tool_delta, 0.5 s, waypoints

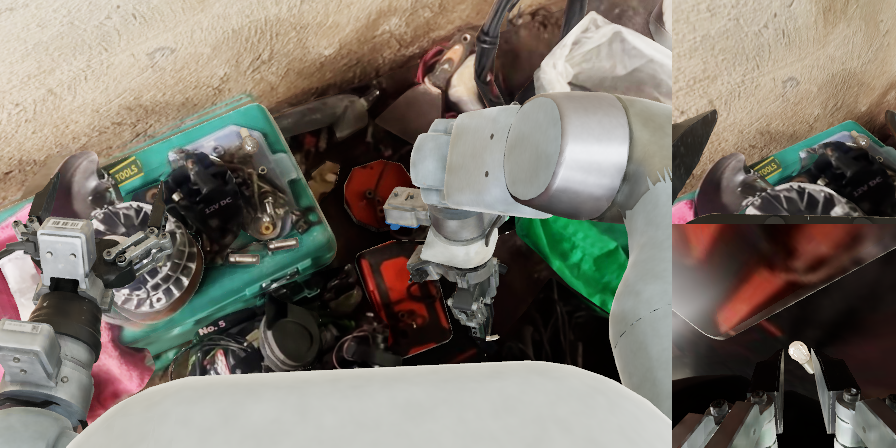R 194 1191 251, 23 85 -48, 42 36 84, 20. L -220 836 332, 9 28 96, 100 -2 -9, 101. Camera 1207, 0 95 32, 100 0 0

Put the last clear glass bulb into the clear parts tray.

R500500501500500500493
